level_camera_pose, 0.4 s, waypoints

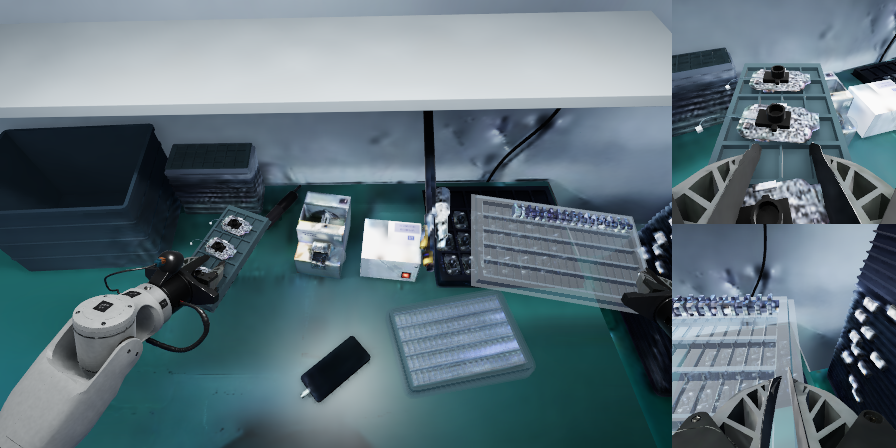R 542 641 337, 17 48 86, 98 1 -20, 10. L -261 694 400, 32 53 78, 93 -1 -37, 42. Camera 995, -1 82 58, 100 2 0
R635660334517548586598501480010 L435673350532553578593499463042

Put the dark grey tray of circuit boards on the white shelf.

R611628342516547587598500482000 L440633350515553583598500483000
